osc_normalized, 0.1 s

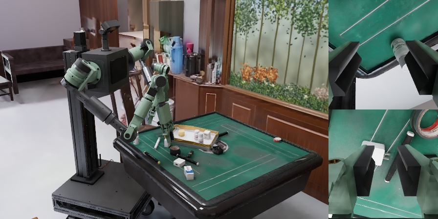R 438 -203 128, 26 -3 -97, 10 99 0, 23. L 231 1 127, -23 -30 -93, 40 -90 19, 46. Camera 936 -1678 866, -32 88 -34, 94 34 0

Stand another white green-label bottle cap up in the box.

[0.002, -0.001, 0.001, 0.000, 0.000, 0.000, 0.36, -0.045, -0.117, 0.005, 0.050, 0.059, -0.002, -0.19]
